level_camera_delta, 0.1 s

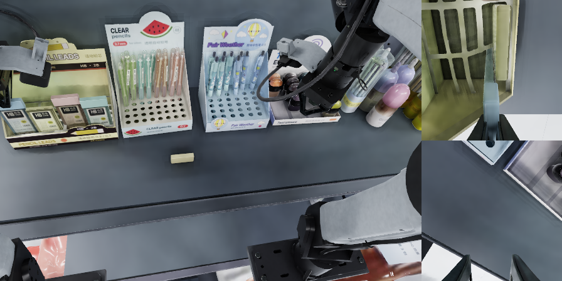R 228 411 386, -5 99 15, 66 -8 75, 30. L -341 432 373, -2 100 -1, 21 -1 -98, 9. Camera 554, 7 82 57, 100 -9 0

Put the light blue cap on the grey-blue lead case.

R500500500500500500501 L500501501500500500515
